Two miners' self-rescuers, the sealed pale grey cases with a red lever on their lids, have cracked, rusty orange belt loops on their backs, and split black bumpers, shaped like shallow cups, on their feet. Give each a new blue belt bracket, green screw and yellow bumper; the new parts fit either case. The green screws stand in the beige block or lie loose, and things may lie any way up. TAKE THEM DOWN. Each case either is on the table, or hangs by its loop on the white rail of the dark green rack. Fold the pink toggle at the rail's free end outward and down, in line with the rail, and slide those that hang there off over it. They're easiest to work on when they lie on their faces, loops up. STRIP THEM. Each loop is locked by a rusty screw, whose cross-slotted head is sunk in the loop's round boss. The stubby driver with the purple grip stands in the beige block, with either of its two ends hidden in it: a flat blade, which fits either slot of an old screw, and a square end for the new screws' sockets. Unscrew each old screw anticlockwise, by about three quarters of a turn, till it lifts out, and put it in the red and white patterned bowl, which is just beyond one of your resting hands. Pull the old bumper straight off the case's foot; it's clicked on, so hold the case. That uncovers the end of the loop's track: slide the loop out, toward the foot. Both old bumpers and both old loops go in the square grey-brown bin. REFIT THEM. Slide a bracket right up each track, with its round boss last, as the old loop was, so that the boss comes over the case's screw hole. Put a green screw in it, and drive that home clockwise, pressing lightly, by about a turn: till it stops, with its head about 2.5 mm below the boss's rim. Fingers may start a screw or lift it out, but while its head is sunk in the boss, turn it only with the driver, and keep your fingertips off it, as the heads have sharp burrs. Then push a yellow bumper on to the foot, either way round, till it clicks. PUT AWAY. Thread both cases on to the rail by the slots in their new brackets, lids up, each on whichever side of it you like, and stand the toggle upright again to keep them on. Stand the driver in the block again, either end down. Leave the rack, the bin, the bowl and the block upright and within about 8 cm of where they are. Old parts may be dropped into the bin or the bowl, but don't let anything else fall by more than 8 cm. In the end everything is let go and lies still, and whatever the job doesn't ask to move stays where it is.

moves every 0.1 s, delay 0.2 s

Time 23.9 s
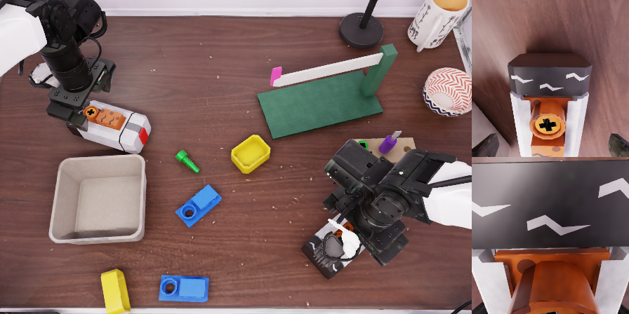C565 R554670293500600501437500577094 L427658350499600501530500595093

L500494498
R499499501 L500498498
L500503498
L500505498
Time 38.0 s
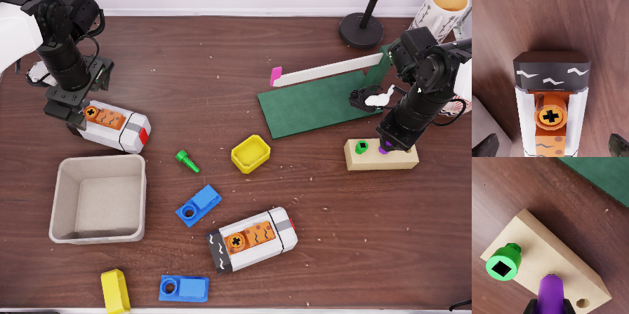C565 R573662335499600501568500574021 L427656350499600502530498595093

R500500500500500500480
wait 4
R501498498
R501496497499500499490
R502490496
R502484495498500499490
R503478495
R504471496498501499490
R503464497
R503459498
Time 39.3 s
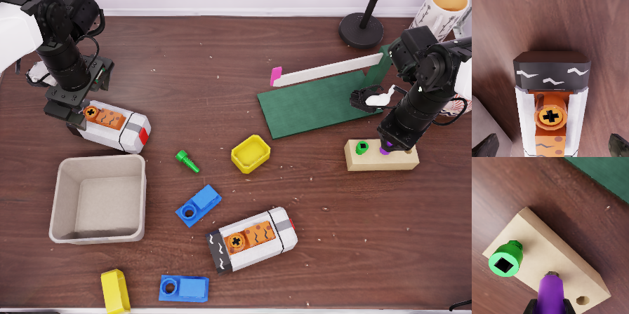C565 R573660334499600499568501574021 L427656350499600502530498595093

R503463501502501500490
R502468504504501501490
R502476503504501501490
R502478503504500501490
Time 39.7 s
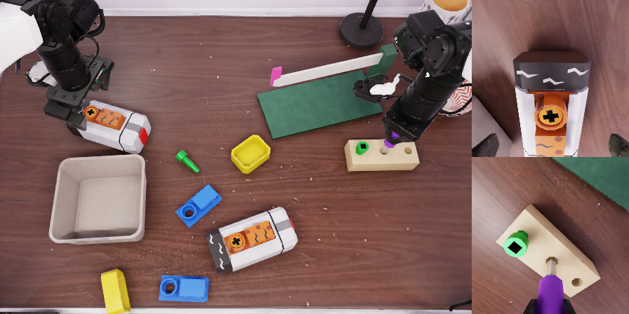C565 R573653335500600498568502574022 L427656350499600502530498595093

R501480503504500501490
R502481503504500501490
R501481503505500501490
R501481504505500501490
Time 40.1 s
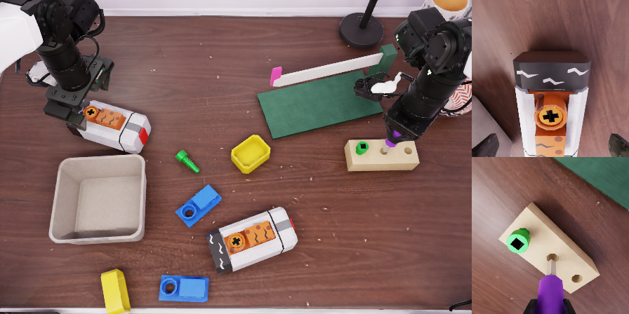C565 R573653334500600498568502574022 L427656350499600502530498595093

R501483504505500501490
R501486503504500501490
R501493501
hold
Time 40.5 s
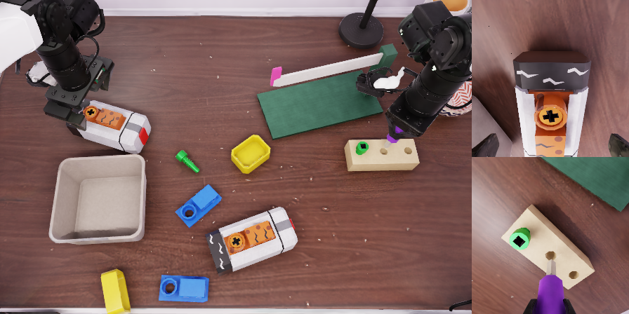C565 R572648335498600502567500574022 L427656350499600502530498595093

R501503500
R501503500
R501503501
R501503501
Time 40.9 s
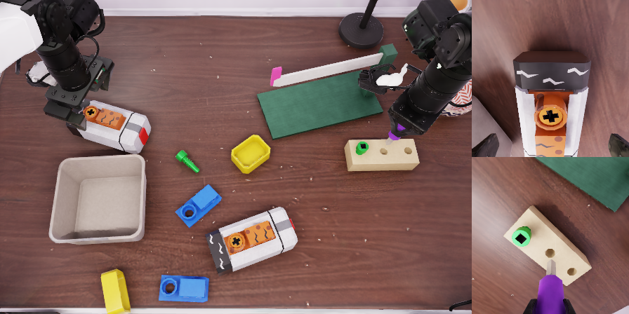C565 R573647335498600502567499574022 L427656350499600502530498595093

R501503501
R501503501
R501503501
R501503500
R500503500
R500503499
R500503499
R498495499499499501490 L509496507507507494460
R496488499499497502490 L519493515514513488460
R477478506508488510490 L533482514524524481463
R458471513517479519490 L543468510533534475487
R440468512526468527490 L549454505541540473492
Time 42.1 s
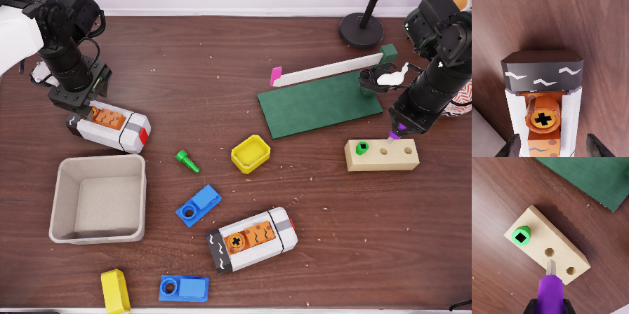C565 R572645336497600503566500575021 L430658351504600507536492593050

R427462512535460532490 L553446505547544472500
R421460506540455532490 L553447503550545474500
R420459506543453532490 L552451500552546477500
R421460505545453531490 L551452497555546480500
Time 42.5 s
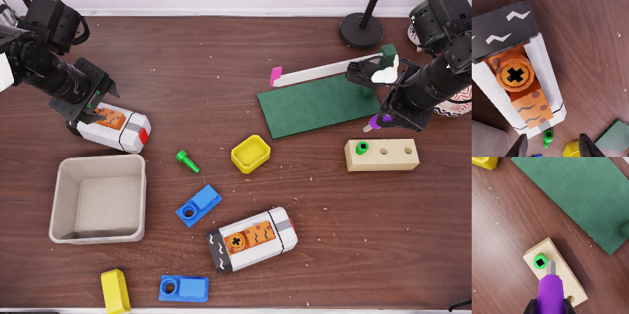C565 R558639337470593520541494591021 L440648347534588533558453567043

R423459504547453530490 L551449495558546481500
R423456502550452529490 L550445493562545483500
R423452499553452529490 L549441490565544484500
R425450495556452529490 L548441486568543485500
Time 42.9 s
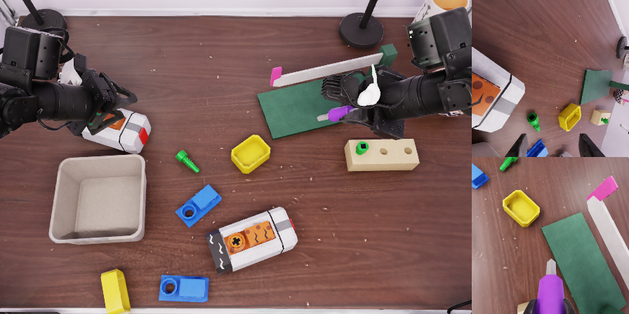C565 R539635336438573530506467594021 L452642343562563546564425516043

R428450491557453529490 L546440482571542486500
R430455488558453528490 L543442478573539487500
R432463486557454527490 L541446474574537488500
R436473484554457525490 L539458472572535489500
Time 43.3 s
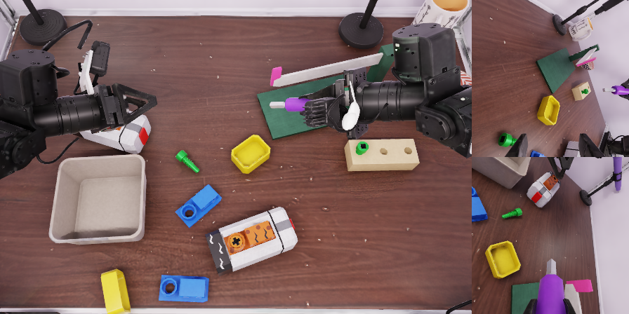C565 R520626335413542525484427566021 L464632340585530544550427453043

R440476482552460524490 L536466470571532490500
R449476485544467521490 L532473473564528491500
R457472490537473519490 L528477475557524492500
R471474493525482514490 L521480482542517493500
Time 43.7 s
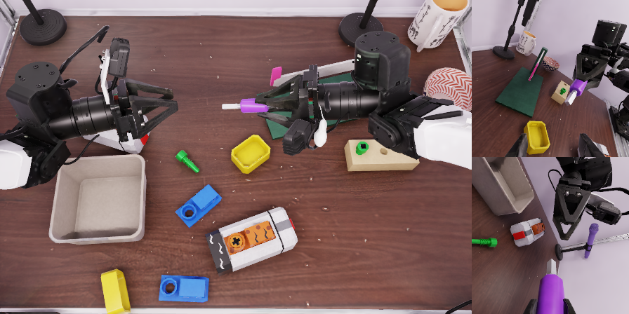C565 R502627333402520502482405526021 L476627335597502525524463410043

R481481494515489509490 L515483490530511495500
R489487493508493505490 L507487492519507496500
R492490493505495504490 L503491494513504497500
R493491493504496504490 L502493495510503498500
